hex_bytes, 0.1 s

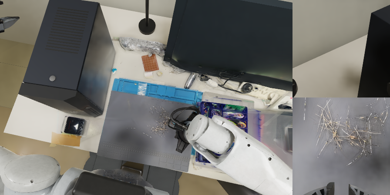R 131 762 53, -17 98 10, 43 -2 90, 12. L -452 540 420, 58 57 59, 71 1 -70, 80. Camera 910, 0 97 24, 100 0 0

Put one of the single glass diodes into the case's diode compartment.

8D877A8C58137BB7FEDCD800800800800800800000
